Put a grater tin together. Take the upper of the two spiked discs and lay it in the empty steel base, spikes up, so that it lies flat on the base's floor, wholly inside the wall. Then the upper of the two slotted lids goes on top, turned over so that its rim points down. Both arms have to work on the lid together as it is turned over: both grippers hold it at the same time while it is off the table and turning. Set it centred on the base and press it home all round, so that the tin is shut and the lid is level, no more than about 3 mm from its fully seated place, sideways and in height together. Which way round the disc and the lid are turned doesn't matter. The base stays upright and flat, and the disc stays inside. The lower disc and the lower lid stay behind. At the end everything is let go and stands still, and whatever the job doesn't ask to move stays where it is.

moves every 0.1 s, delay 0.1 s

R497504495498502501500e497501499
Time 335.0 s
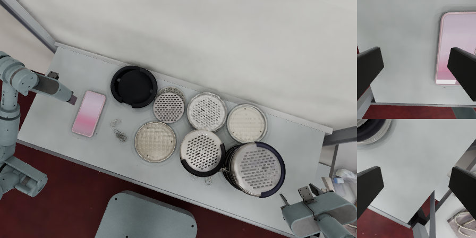C579 R593703228511596526592480534088e596692149 L398711309499600503595502469087e372690248

R489513481494508503500e491505495 L501500498
R478524462488515506500e482510491 L501500498
R468530446483520508500e474513487 L501500499
R461529436480524507500e469515484
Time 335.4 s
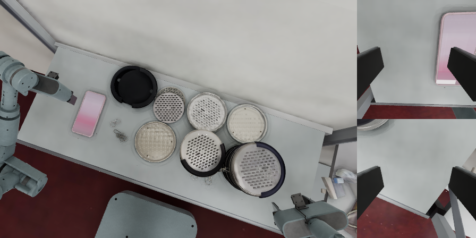C579 R585712213507600507598492516088e590695146 L398711309499600503595502469087e372690248

R458523431479526505500e467514483
R458516433479524503500e467512482
R463510440480521501500e470510484
R471504453484517500500e476507486
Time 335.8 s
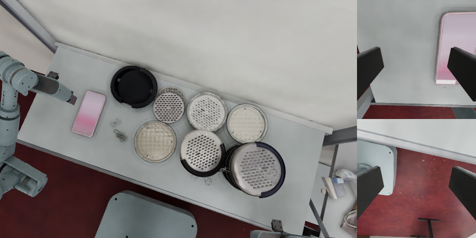C579 R568719185499597475598496481088e578699140 L398711309499600503595502469087e372690248

R482501472491510500500e485504491
R494501490497503500500e494501495
R500501498
hold
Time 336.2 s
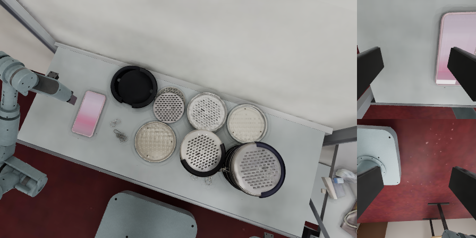C579 R563719177496594467596494473088e572701138 L398711309499600503595502469087e372690248

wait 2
R492502508502497501500e494501504
R467504527507490504500e478504516
R433503551514480508500e459506530
R401494569521471510500e442504542
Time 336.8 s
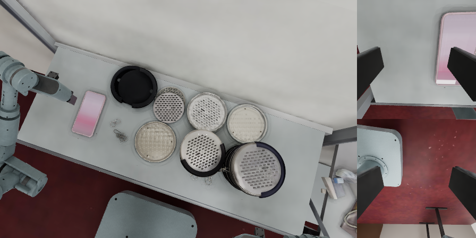C579 R549720188495597476599502488088e562702145 L398711309499600503595502469087e372690248

R379477575527466511500e431498548
R366459570530464510500e427490548
R365444557531465509500e429483544
R377436540530469508500e438480536
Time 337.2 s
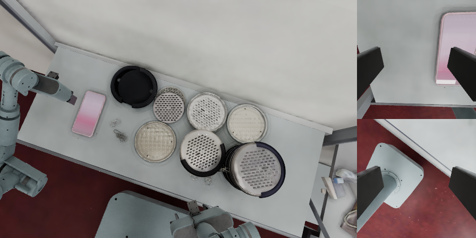C579 R496706217484598514591509541088e537699161 L398711309499600503595502469087e372690248

R403441522525476506500e452480526
R442461509515485503500e471487515
R478484502506494501500e488494506
R496497501
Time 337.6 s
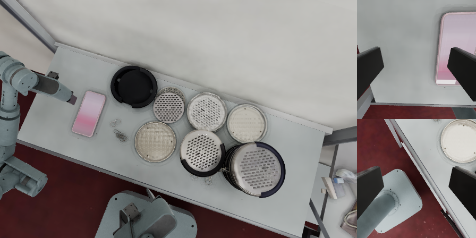C579 R468689223472591532578501563088e521694170 L398711309499600503595502469087e372690248

hold
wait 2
R500502505501500499500e500500500
R501509519504501496500e502501500
R503517537508502492500e503502499
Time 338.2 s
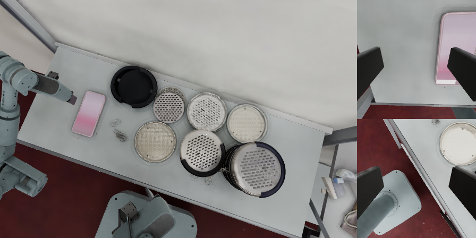C579 R468690227475590535578498562088e522694170 L398711309499600503595502469087e372690248

R507525551511502486500e504502499
R513529561515500481500e505502499
R519530567518498476500e507503498
R524528568519496472500e507503498
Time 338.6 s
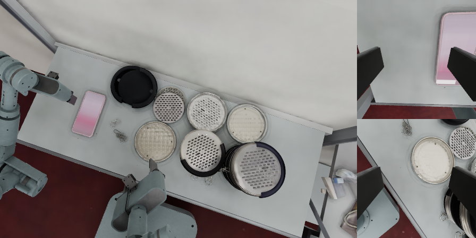C579 R474701253498583555573463558088e524695169 L398711309499600503595502469087e372690248

R524522564519493469500e507503499
R522515557518490467500e507503499
R516509548516489467500e506503499
R510506538513489471500e505502499
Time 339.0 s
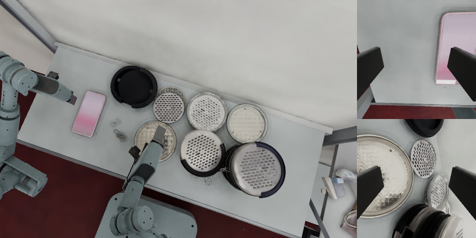C579 R482707278524559577538421549088e527696169 L398711309499600503595502469087e372690248

R505503526509491478500e505502499
R502502514505495487500e503501500
R500501505502498495500e501500500
hold
